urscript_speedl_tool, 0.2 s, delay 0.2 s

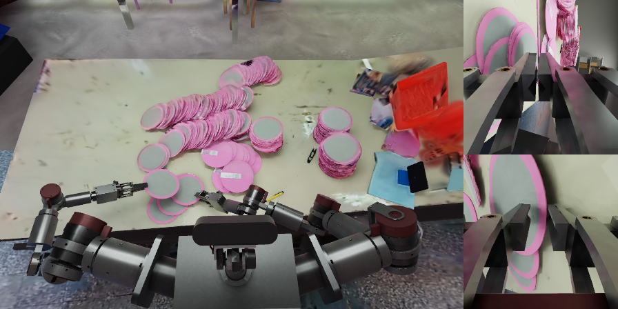R -173 1242 522, -63 64 44, 52 77 -37, 19. L -418 1153 539, 86 35 37, 32 -94 14, 2. Camera 1267, -1 85 52, 100 2 0

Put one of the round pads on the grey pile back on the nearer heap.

speedl(in_tool([0.002, -0.002, 0.002, 0.00, 0.00, 0.00]), a=5) # right
rq_move(198) # right
speedl(in_tool([0.000, 0.000, 0.000, 0.00, 0.00, 0.00]), a=5) # left
rq_move(255) # left
